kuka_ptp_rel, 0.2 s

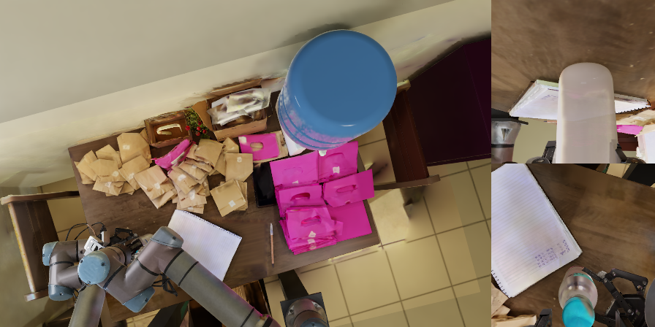R joints 130 -67 75 -97 -89 20, 419 210 239, 0 1 -100, -34 94 1, 61. L joints 91 -67 125 -120 -157 120, 418 210 87, -16 -93 -34, 99 -17 0, 51. Camera 518 -209 1534, 7 -1 -100, -23 -97 -1

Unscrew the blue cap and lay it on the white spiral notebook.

R: PTP_REL {A1 -0.17, A2 0.04, A3 1.49, A4 -1.55, A5 0.02, A6 -0.17}
R: GRIP(46.2)
L: PTP_REL {A1 0.00, A2 0.00, A3 0.00, A4 -0.06, A5 0.01, A6 -0.02}
L: GRIP(11.3)
